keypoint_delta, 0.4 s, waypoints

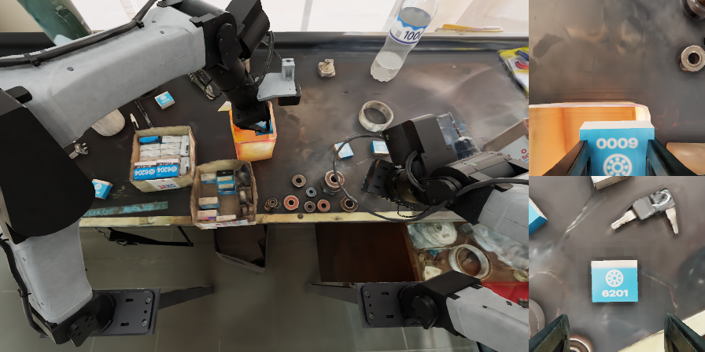R 275 476 195, 16 91 38, 92 0 -40, 62. L 7 419 320, 42 91 5, 12 0 -99, 37. Camera 548, 2 91 41, 100 -2 0

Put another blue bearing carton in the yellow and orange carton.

R502516508503499500496500505 L499506501499500504500500495
